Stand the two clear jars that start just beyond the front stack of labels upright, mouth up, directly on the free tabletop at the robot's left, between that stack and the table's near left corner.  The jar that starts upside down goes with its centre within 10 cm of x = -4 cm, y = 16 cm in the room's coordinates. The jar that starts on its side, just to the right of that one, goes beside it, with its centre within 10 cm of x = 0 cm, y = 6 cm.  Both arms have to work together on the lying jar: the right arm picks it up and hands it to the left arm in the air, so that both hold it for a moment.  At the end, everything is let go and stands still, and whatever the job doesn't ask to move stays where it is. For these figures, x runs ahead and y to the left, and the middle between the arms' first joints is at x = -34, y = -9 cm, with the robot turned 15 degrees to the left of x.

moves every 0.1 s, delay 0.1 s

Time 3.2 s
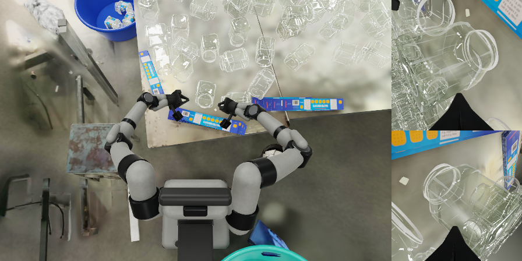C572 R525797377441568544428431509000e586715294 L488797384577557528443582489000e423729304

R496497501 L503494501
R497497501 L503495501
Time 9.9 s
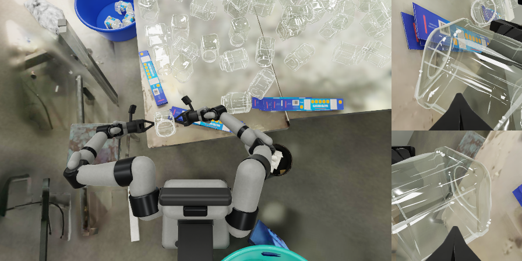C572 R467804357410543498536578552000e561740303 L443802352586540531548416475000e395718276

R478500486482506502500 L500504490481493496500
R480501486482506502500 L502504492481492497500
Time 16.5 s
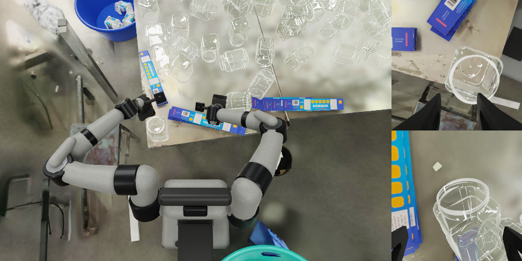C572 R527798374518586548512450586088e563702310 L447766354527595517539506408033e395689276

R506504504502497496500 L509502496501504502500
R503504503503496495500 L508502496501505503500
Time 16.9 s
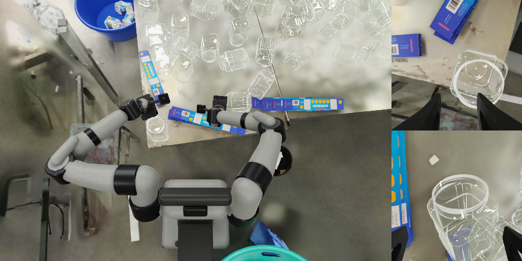C572 R530800375521582553502445584088e562704311 L450766355523595520531513406033e396690277

R502506500504495494500 L508502496502507503500
R503504500502497495500 L507502495501505502500
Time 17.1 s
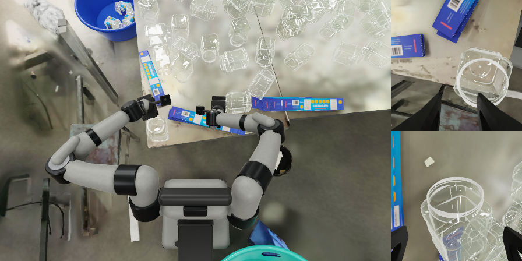C572 R529800376522579557497442582088e562706311 L450767356521595522527516405033e396690277

R503502500 L506502494499503500500
Re503503499 L504501495e502494500
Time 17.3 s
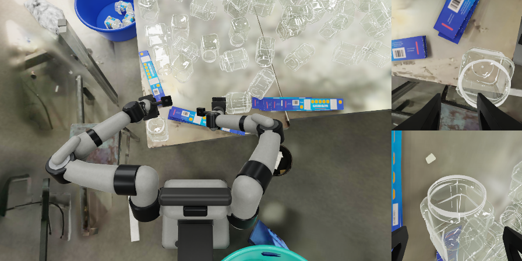C572 R530801375523578558494442581088e562707311 L451767356520595523525518405033e396690278

R503500500 L503501495e502494500
R502502498 L501500497
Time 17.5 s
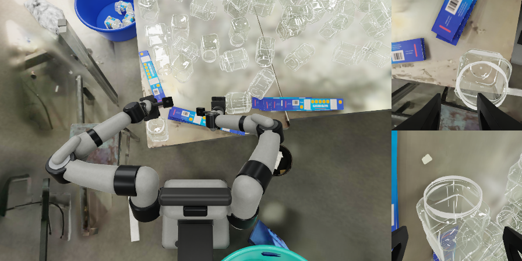C572 R529801376522577560493440580088e562707311 L452767355521595522523517404033e396689278

R504502497 L501501497
R502500499 L501502496
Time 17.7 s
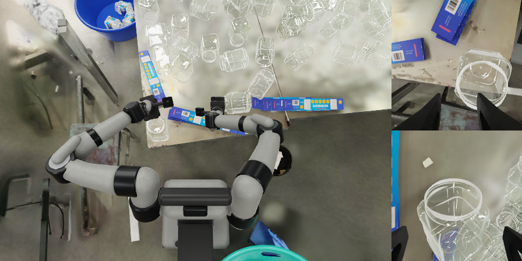C572 R528801376522577559493441580088e562707311 L452767355521595522523517404033e397689278

R503500499 L500501498
hold
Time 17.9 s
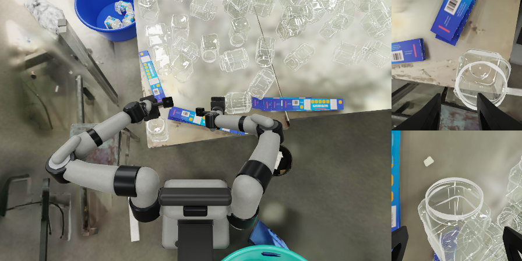C572 R529801376523578559493441580088e562707311 L452767355521595522523517404033e397689278

hold
hold
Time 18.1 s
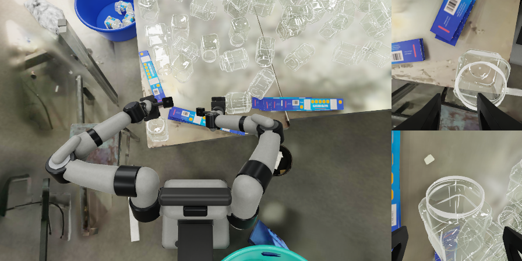C572 R529801376523578559493441581088e562707310 L452767355521595522523517404033e397689278

hold
hold
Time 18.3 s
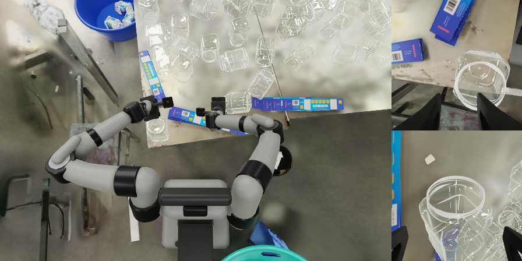C572 R529801376523578558493441581088e562707310 L452767355521595522523517404033e397689278

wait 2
R503509507
R507519514500499501500
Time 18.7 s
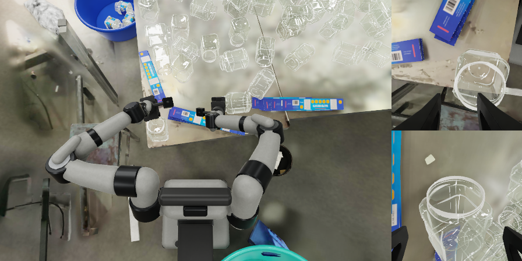C572 R530801376523578559493441581088e562708310 L452767355521595521523517404033e397689278

R508525517
R504523513500498501500
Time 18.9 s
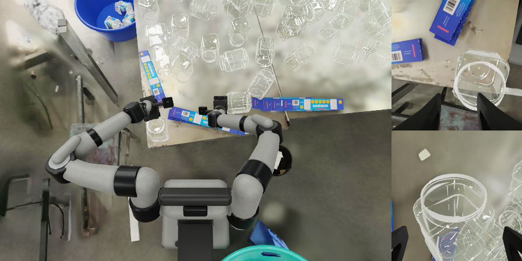C572 R534805379524577559493441581088e561710311 L452767355521595521523517404033e397689278

R496515508
R496512507e498513500
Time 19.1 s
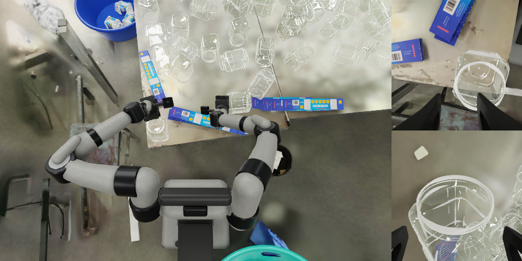C572 R535809382523577559492441580088e560712311 L452767355521595521523517404033e397689278

R498511509e498513500
R500513508
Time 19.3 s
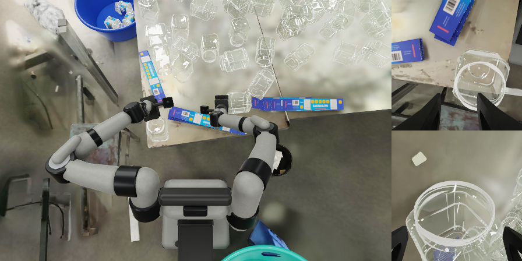C572 R535811384523577559492441580088e560714311 L452767355521595521523517404033e397689278

R499510503
R496506503
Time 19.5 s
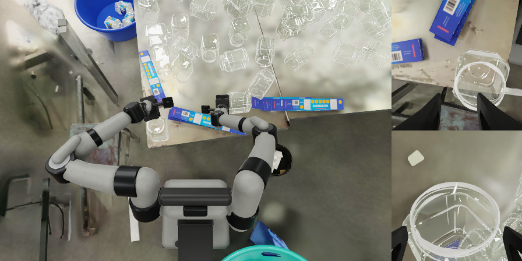C572 R536813385523577559492441580088e559716311 L452767355521595521523517404033e397689278

R495505505
R497506505
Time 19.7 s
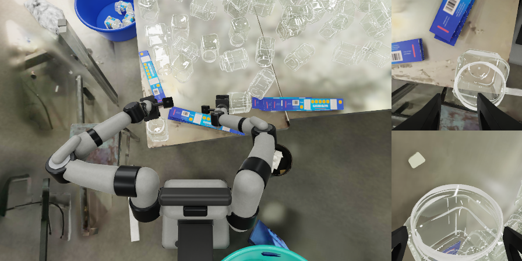C572 R536814385523577559491441580088e559717311 L452767355521595521523517404033e397689278

R497506504
R496505504
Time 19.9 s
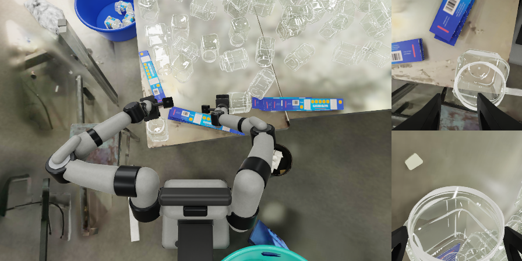C572 R536815386523577559491441580088e558718311 L452767355521595521523517404033e397689278

R496505504
R497505503
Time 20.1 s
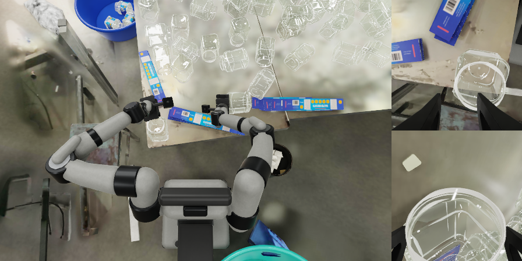C572 R537816387523577559491441580088e557718311 L452767355521595521523517404033e397689278

R497504503
R496502502499500501494
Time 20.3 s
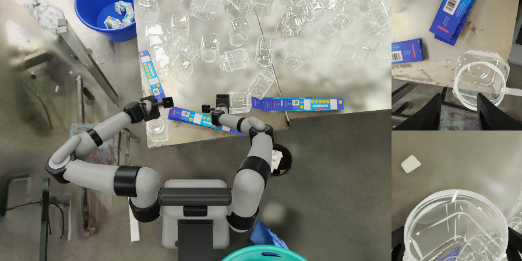C572 R537817387523577559491441580088e557719311 L452767355521595521523517404033e397689278

R495501501500500501494
R495501500500499501494
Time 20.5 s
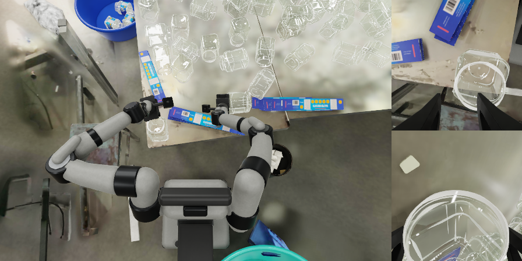C572 R537817388523578559492441581088e557719311 L452767355521595521523517404033e397689278

R496501500500499501504
R496501500
